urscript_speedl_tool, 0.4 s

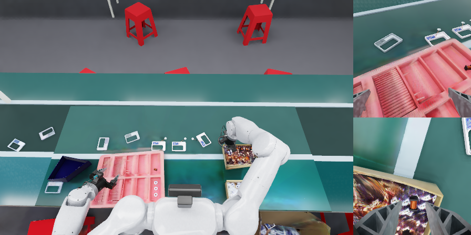R 305 1213 539, -4 100 -1, -26 0 97, 24. L -374 1142 352, 32 60 73, 91 1 -41, 83. Camera 1319, -1 85 53, 100 1 0

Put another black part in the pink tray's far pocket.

speedl(in_tool([-0.040, -0.001, 0.017, 0.01, -0.08, 0.00]), a=5) # right
rq_move(178) # right
speedl(in_tool([0.000, 0.000, 0.000, 0.00, 0.00, 0.00]), a=5) # left
rq_move(0) # left
